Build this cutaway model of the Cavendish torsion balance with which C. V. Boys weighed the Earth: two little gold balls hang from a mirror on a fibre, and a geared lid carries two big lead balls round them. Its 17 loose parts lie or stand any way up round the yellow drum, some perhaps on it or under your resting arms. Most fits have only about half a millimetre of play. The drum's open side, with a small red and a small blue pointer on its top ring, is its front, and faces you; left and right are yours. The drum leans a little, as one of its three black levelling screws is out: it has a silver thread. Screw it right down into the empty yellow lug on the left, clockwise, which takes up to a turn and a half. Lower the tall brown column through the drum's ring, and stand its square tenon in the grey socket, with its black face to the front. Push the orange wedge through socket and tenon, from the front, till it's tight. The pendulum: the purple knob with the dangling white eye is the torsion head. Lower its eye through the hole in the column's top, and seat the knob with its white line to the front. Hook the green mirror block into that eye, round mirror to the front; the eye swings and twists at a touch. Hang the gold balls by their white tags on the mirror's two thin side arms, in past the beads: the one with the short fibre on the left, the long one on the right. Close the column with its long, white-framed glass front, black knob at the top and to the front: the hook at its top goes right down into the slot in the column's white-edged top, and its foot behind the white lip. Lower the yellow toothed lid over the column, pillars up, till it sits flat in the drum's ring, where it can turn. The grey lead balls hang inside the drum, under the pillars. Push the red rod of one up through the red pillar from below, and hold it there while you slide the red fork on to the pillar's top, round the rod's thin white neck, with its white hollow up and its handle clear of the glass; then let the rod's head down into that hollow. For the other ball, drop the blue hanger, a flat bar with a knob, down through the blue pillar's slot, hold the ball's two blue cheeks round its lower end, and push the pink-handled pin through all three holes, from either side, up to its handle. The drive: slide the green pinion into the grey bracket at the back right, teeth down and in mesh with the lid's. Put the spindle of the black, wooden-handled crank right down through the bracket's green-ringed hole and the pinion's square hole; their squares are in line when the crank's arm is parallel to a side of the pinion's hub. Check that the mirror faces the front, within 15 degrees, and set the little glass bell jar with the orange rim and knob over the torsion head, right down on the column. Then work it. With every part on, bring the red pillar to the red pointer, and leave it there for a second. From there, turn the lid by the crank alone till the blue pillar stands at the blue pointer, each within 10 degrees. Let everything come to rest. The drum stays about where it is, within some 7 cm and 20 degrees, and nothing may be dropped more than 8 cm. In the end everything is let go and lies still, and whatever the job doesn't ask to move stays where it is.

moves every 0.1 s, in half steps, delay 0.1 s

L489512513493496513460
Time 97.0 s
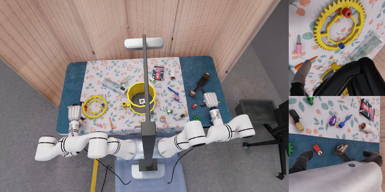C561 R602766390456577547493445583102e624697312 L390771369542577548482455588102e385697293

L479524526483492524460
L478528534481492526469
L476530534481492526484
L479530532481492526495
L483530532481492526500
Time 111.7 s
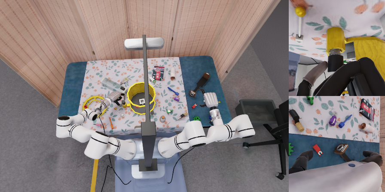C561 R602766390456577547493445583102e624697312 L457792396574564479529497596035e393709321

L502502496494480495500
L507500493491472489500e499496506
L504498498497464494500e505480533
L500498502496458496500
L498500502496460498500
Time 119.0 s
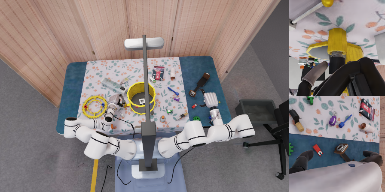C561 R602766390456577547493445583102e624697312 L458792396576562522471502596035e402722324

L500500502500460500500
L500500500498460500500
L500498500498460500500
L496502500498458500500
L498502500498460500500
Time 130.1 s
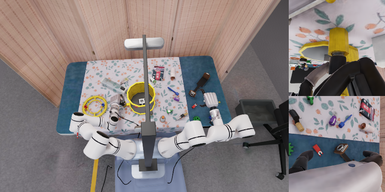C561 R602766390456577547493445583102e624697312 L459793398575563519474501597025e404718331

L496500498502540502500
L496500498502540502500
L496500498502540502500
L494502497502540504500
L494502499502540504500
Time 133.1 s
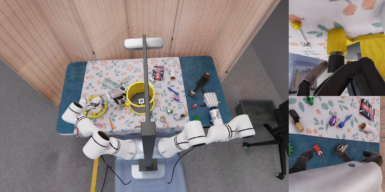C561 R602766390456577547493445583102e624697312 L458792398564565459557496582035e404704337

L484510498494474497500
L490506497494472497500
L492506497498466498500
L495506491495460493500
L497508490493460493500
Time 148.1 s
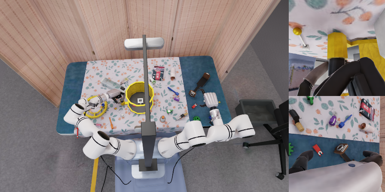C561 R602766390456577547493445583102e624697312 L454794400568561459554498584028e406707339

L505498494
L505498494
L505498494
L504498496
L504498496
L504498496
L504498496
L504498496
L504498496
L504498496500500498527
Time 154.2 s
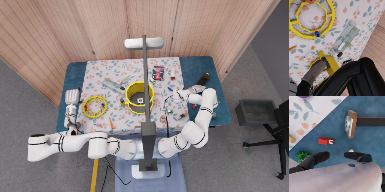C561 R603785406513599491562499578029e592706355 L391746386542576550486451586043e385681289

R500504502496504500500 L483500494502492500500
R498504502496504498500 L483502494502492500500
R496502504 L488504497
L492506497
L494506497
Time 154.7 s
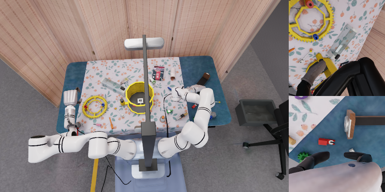C561 R603785406513598489564500577029e589707356 L389745386539575554484448584043e385682288

L494506497
L496506498
L496506498
L496506500
L494506499
L494506497
L496506498
L496506498
L496506500
L494506499
R500516522 L494506497
R500528538 L496506498
R496528536 L496506498
R499526526498498500500 L496506500
R502524522 L496506500
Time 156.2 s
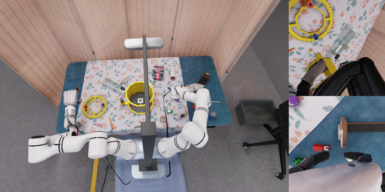C561 R603791413513598487564501576029e585710357 L389745385539575554484448584043e385682288

R500522518 L494506497
R500518516 L496506498
R501514512 L496506500
R501512506 L496506500
R502514502 L496506498
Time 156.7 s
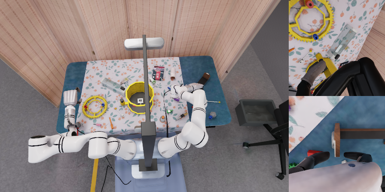C561 R603795416513598487564501576029e581713358 L389745385539575554484448584043e385682288

R502514500 L496506498
R502514498 L496506500
R502512498 L494506499
R502506500 L494506497
L496506498
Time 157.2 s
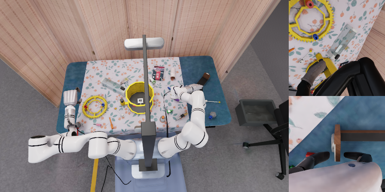C561 R603798416513598487564501577029e580715357 L389745385539575554484448584043e385682288

L496506500
L496506500
L496506498
L496506498
L496506500
L494506499
L494506497
L496506498
L496506500
L496506500
L496506498
R500500500500500500473 L496506498
R500500500500500500473 L496506500
L496506500
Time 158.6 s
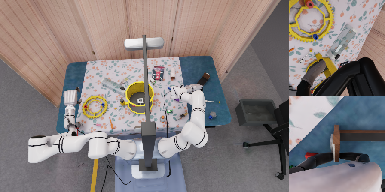C561 R604798416514598487564501577009e580715357 L389745385539575554484448584044e385682288

L496506498
R500500500500500500495 L496506498
L496506500
L494506499
L494506497
L496506498
L496506500
L496506500
L496506498
L496506498
L496506500
L494506499
L494506497
L496506498
L496506498
R500490500 L496506500
R500480500 L496506500
R502468500 L496506498
R500464498 L496506498
R500460500 L496506500
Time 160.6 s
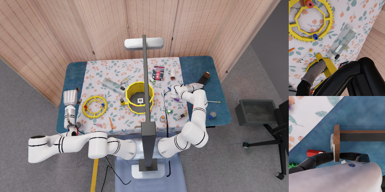C561 R604793416513598488564501577009e582712358 L389745385539575554484448584044e385682288

R500458500 L494506499
R500472500 L494506497
R498490502 L496506498
R498498500 L496506498
L496506500
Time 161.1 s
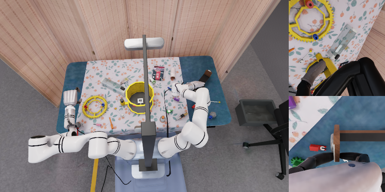C561 R604787416514598487564501577009e585706358 L389745385539575554484448584044e385682288

L496506500
L496506498
L496506498
L496506500
L494506499
L494506497
L496506498
L496506498
L496506500
R477460490501512512495 L496506500
R456420479502524522495 L496508498
R449396485505528525495 L496506498
R450398483505528525495 L496506500
R448398480505528525495 L496506500
R448400480505530525495 L494506497
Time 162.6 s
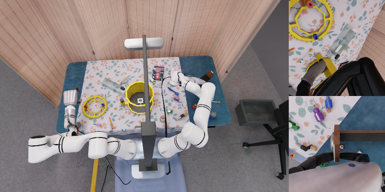C561 R591764409489599489579515559009e586693360 L389745385539575554484448584044e385682288

R448402482507530525495 L494506497
R450402483507530525495 L496506500
R450404481506530523495 L496506500
R448404480506530523495 L494506497
R446408482507530525495e479426490 L494506497
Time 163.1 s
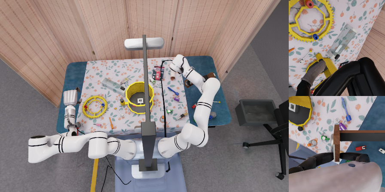C561 R578739404466594500587531537009e582679360 L389745385539575554484448584044e385682288

R448408482507530525495e479422486 L496506500
R453408483508528521495 L496506500
R450412483508530521495 L496506498
R443416484507530525495 L496506498
R447418484508530523495 L494506499
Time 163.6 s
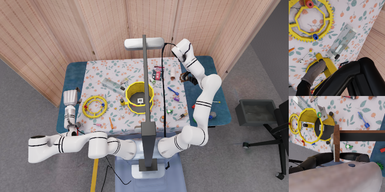C561 R563717399448584517586549516009e576662356 L389745385539575554484448584044e385682288

R451420485510530521495 L494506499
R449422487510530521495 L496506498
R449430487510530523495 L496506498
R449434487512532521495 L496506498
R447442484510530521495 L496506500
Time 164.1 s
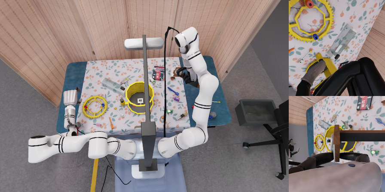C561 R549698394440570539576565498009e569648347 L389745385539575554484448584044e385682288

R445446484510528521495 L494506499
R445450488512528521495 L494506497
R443452492512528523495 L496506498
R438456498512526523495 L496506498
R433458503514526524495 L496506498
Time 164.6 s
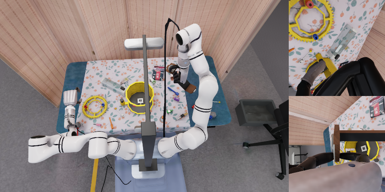C561 R535686391442554562559580485009e566641341 L389745385539575554484448584044e385682288

R431464505514524524495 L496506500
R429470505514522524495 L496506500
R455482503509512513495 L496508498
R453492503511512513495e506486481 L496508498
R439498506512524519495e515486475 L496506500
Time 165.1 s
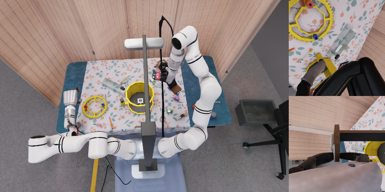C561 R521680392449537578541590484010e566638337 L389745386539575554484448584044e385682288

R427504506516522524495 L494506499
R429512511516520524495 L494506497
R453510505510510515495 L496506498
R455516507509510513495 L496506498
R446526515510518517495 L496506498
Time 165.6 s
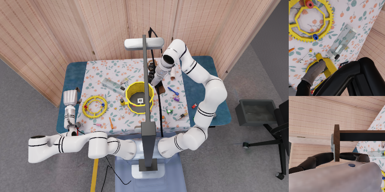C561 R507682394458522588524596488010e569636333 L389745386539575554484448584044e385682288

R445526510510512515495 L496506498
R451532511511510513495 L496506498
R448540517512514515495 L496506498
R442546516512512515495 L496506500
R463528508507504509495 L498506500
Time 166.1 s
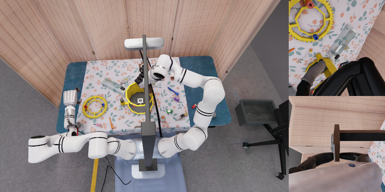C561 R492691398471506596506600496010e566636334 L389745385539575554483448584044e385682288

R471534507505502507495 L498504500
R469550513507508509495 L500504500
R463562508507506509495 L500504500
R477566504504502504495e479516524 L500504500
R490570501e487518527 L500504500
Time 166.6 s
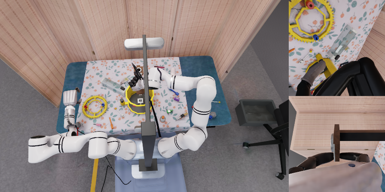C561 R486704400476499597500600500010e561638337 L388745385539575554483448584044e385682288

R496560500 L500504500
R496560500
R500568502
R500548498
R498542498
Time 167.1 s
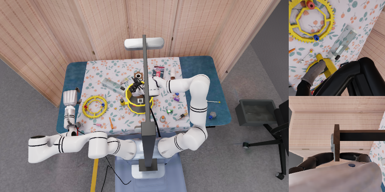C561 R486719399475500597501600500010e557641341 L388746385539575553483449584044e385682288

R496544502
R498548498
R498526500
R498522500e497512512
R498522500
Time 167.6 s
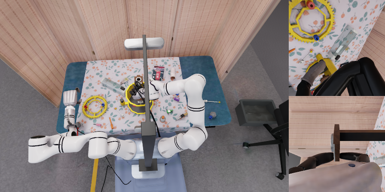C561 R485727400476499597500600501010e554643344 L388746385539575553483449584044e385682288

R498526498
R498520500
R500518500
R500518500
R500518500
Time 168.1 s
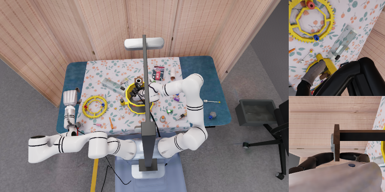C561 R485731400475500597500600500010e553645346 L388746385539575553483449584044e385682288

R500518500
R500512500
R500506500
hold
hold
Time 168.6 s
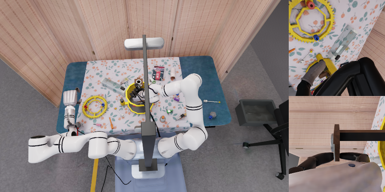C561 R485733399475500597500600500010e552646346 L388746385539575553483449584044e385682288

hold
R500508498
R502512496502498502495
R502514496
R502516496
R500516498
R500518498
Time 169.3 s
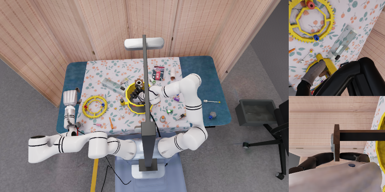C561 R485736399474499597499600501010e551647347 L388746385539575553483449584044e385682288

R500518500
R500518498
R500516498
R502516500
R502516500
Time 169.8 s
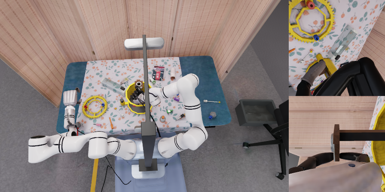C561 R485740399474499597499600501010e549649349 L388746385539575553483449584044e385682288

R500516498
R500512498
R502506498
R504506498
R504506498
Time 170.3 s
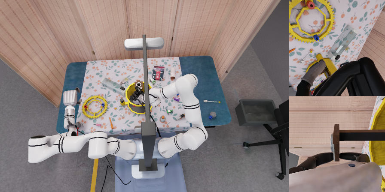C561 R485742399474498596499600502010e549651350 L388746385539575553483449584044e385682288

R504506498
R504506498
R504506498
R502506498
R502506498
R504506498
R504506498
R504506496
R504506496
R504506496
R504506496498500500523
R504506496498500500523
R502504496498502500512
R498498500
R498496502
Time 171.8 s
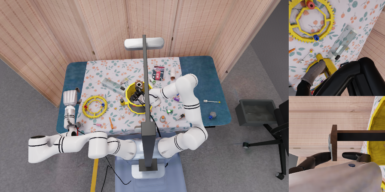C561 R486743399474499597499600500021e549651350 L388746385539575553483449584044e385682288

R498496502
R498496502
R498496502
R498496502
R498496502
R498498502
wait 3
R492498483 L519524496497508510485
R486498464 L537546492496514518485
R480502458 L543546490496514516494
R504502458503490492500 L541542490496516518500
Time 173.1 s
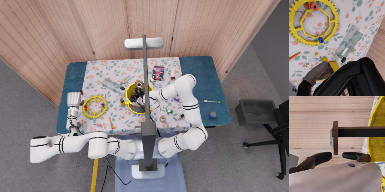C561 R484742394475499597499600501021e547650348 L394753384535580548494451587035e385687289

R529500455505486486500 L543546490496518522500
R530500465503490488500 L537538492496514516500
R540498478506486484500 L535534490497516514500
R560498484508482481500 L538540486496520520500
R559500490506486483500 L535536488496518516500
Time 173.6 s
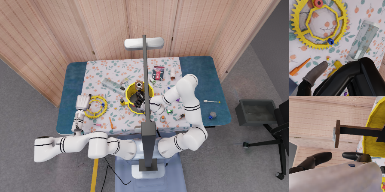C561 R493742386462498593511599507021e549647346 L403764381527587540516455588035e384693290

R550500507508484481500 L538538486494520516500
R548500521511480475500 L542546482494524521500
R535502516506490484500 L531532487495516514500
R536502522506490484500e528500503 L530528483495518512500
R545504531510480477500e536500504 L538536478494524517500
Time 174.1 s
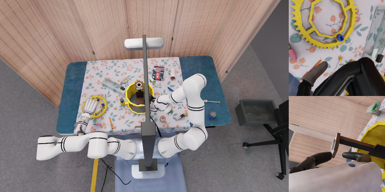C561 R503742389447500585527595517021e556644344 L412772378521592533536462585035e384697293

R562506543512484477500 L543544470492528521500
R562510541510482477500 L539538472494526519500
R547508529508488483500 L526526479497518514500
R549508529508492485500 L524522478495518510500
R555512530510486483500 L527524475495522514500
